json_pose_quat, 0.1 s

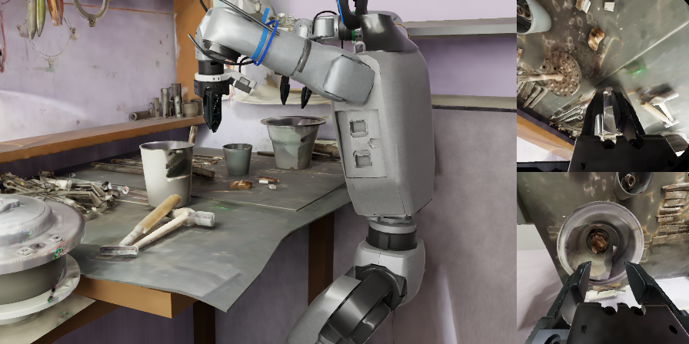R 293 -229 164, 13 9 -99, 99 -3 13, 50. L 288 104 141, 7 -10 -99, -82 56 -11, 11. Camera -367 951 272, 53 -82 -21, -84 -54 -1
{"right": {"position": [0.293, -0.229, 0.164], "rotation": [0.016, 0.715, 0.695, 0.078], "gripper": 0.050}, "left": {"position": [0.288, 0.104, 0.141], "rotation": [0.007, -0.467, 0.882, -0.061], "gripper": 0.011}}

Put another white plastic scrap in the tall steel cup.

{"right": {"position": [0.293, -0.229, 0.163]}, "left": {"position": [0.313, 0.163, 0.148], "rotation": [0.014, -0.553, 0.832, -0.049], "gripper": 0.004}}
